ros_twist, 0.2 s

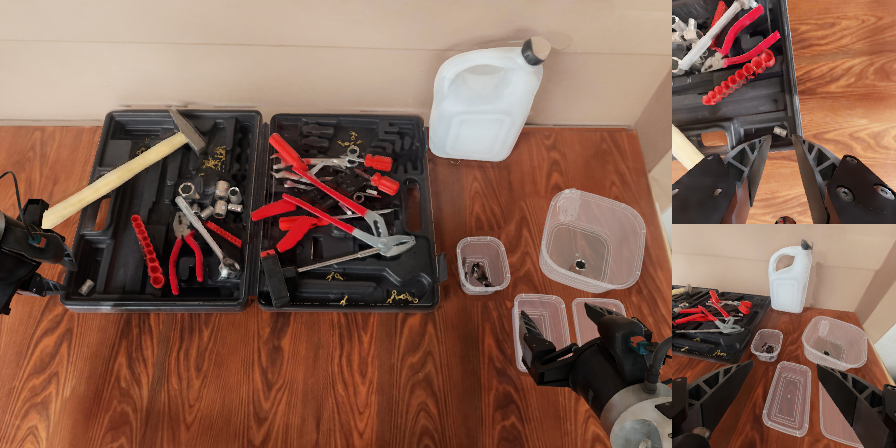R 357 -298 130, 79 23 -57, 28 -96 0, 80. L 354 362 84, 8 -19 -98, -100 2 -9, 26. Camera 109 -48 788, 47 6 -88, 12 -99 0

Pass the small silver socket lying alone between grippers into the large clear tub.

right_twist: {linear: {x: 0.000, y: 0.000, z: 0.000}, angular: {x: 0.00, y: 0.00, z: 0.00}}
right_gripper: {position: 0.080}
left_twist: {linear: {x: 0.003, y: -0.013, z: -0.064}, angular: {x: 0.50, y: 0.31, z: -0.83}}
left_gripper: {position: 0.025}
